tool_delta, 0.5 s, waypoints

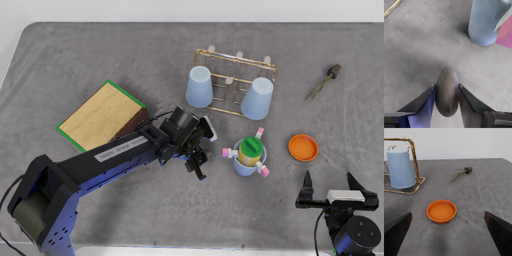R 310 744 232, 5 27 96, 100 2 -6, 94. L 4 812 321, 44 87 20, 41 0 -91, 30. Camera 864, -2 90 44, 100 3 0

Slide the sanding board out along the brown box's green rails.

R500500500 L492506520498502503470
